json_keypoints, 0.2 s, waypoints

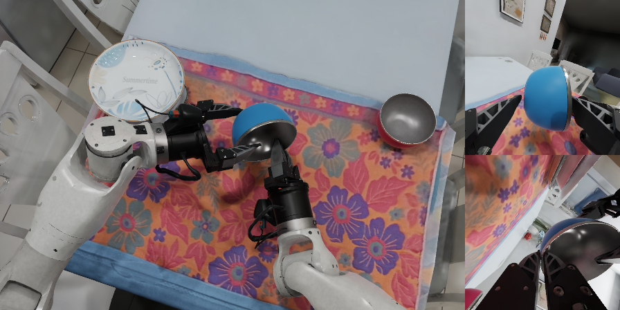R 484 -40 129, 91 42 -2, -23 53 82, 3. L 476 35 178, 49 -83 -26, -80 -55 25, 82. Camera 164 -27 942, 32 9 -94, 26 -96 0
{"right": {"points": [375.1, -90.7, 131.0, 486.5, -46.1, 119.4, 481.2, -33.9, 138.5]}, "left": {"points": [417.7, 134.7, 209.4, 435.6, 6.9, 191.0, 517.1, 62.6, 165.5]}}

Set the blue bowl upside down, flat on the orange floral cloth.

{"right": {"points": [375.4, -91.1, 131.2, 486.4, -45.6, 120.8, 481.8, -35.1, 137.2]}, "left": {"points": [417.0, 134.0, 208.6, 451.0, 17.2, 185.2, 500.3, 50.9, 169.9]}}
